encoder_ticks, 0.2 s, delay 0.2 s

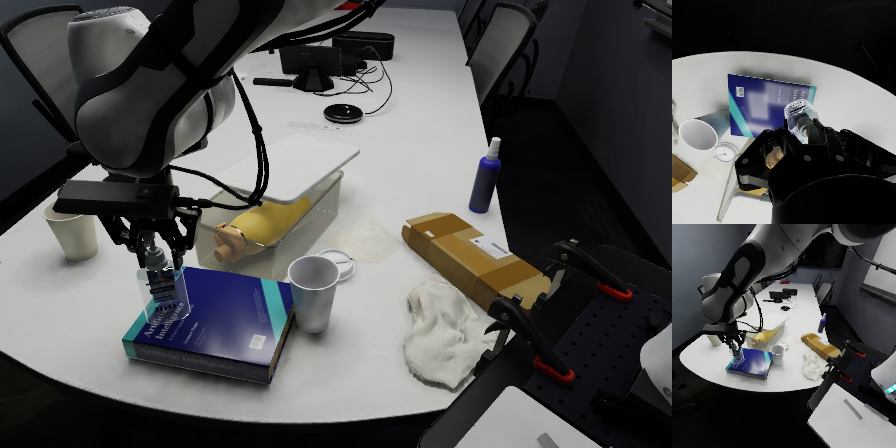R joints 35 53 -7 -82 6 135 73, 627 350 161, 0 0 -100, 74 67 0, 50. Camera 79 543 610, 57 -59 -57, -70 -72 5
2444,2656,1964,1111,2112,3584,2877,50

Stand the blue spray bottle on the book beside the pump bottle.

2449,2594,1957,1088,2110,3549,2879,50
